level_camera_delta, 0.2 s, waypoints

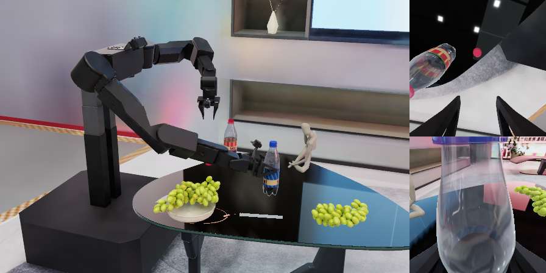R 283 772 1743, 98 17 2, 2 0 -100, 61. L 18 653 2054, -1 100 0, -100 -1 8, 44. Camera 893, 0 34 94, 100 0 0

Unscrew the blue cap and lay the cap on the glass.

R498480497500500500491 L500500500500500500501
